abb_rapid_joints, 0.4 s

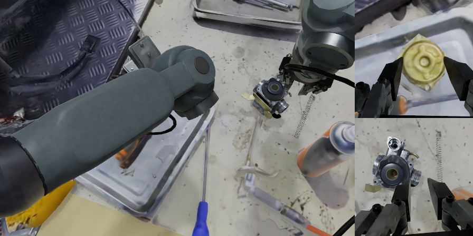R joints -7 61 -54 65 129 -22 61, 571 -208 128, 20 -14 -97, -34 -94 6, 23. L joints 26 -88 28 -43 -97 -7 -68, 551 121 33, 29 35 -89, 76 -65 -1, 51. Camera 224 -4 703, 40 5 -92, 13 -99 1
T_ROB_R: MoveAbsJ [-6.9,61.4,-53.6,65.1,129.1,-21.8,61.3], vmax, fine, tool0;
T_ROB_R: g_MoveTo 22.8;
T_ROB_L: MoveAbsJ [26.2,-88.2,27.6,-42.7,-96.6,-7.2,-67.8], vmax, fine, tool0;
T_ROB_L: g_MoveTo 51.0;

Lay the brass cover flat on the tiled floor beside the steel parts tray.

T_ROB_R: MoveAbsJ [-6.3,61.2,-54.6,65.1,129.5,-21.5,60.9], vmax, fine, tool0;
T_ROB_R: g_MoveTo 23.8;
T_ROB_L: MoveAbsJ [24.4,-86.0,31.4,-47.7,-100.8,-8.5,-70.9], vmax, fine, tool0;
T_ROB_L: g_MoveTo 42.1;
